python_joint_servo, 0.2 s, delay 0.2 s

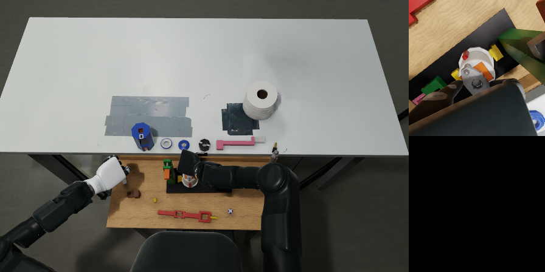R joints -89 -17 112 11 -20 12 6, 462 40 31, 0 2 -100, 54 84 1, 34, tips -17 87 194, -10 135 187, -19 101 133, -40 110 125, -61 122 120. L joints -41 73 -54 -17 61 -7 -10, 427 302 87, 15 9 -99, 52 -85 0, 72, tips 62 70 158, 54 173 156, 50 112 118, 72 114 107, 94 120 97. Camera 77 -37 1145, 44 2 -90, 5 -100 0
right.servo_j([-1.551, -0.301, 1.962, 0.196, -0.351, 0.210, 0.110])
right.gripper.move(0.034)
right.move_thumb(-0.017, 0.087, 0.194)
right.move_index(-0.010, 0.135, 0.187)
right.move_middle(-0.019, 0.101, 0.133)
right.move_ring(-0.040, 0.110, 0.125)
right.move_little(-0.061, 0.122, 0.120)
left.servo_j([-0.711, 1.270, -0.938, -0.291, 1.070, -0.116, -0.177])
left.gripper.move(0.072)
left.move_thumb(0.062, 0.070, 0.158)
left.move_index(0.054, 0.173, 0.156)
left.move_middle(0.050, 0.112, 0.118)
left.move_ring(0.072, 0.114, 0.107)
left.move_little(0.094, 0.120, 0.097)

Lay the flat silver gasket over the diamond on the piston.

right.servo_j([-1.548, -0.302, 1.963, 0.197, -0.353, 0.209, 0.108])
right.gripper.move(0.050)
right.move_thumb(-0.016, 0.082, 0.195)
right.move_index(-0.009, 0.138, 0.188)
left.gripper.move(0.075)
left.move_index(0.054, 0.172, 0.156)
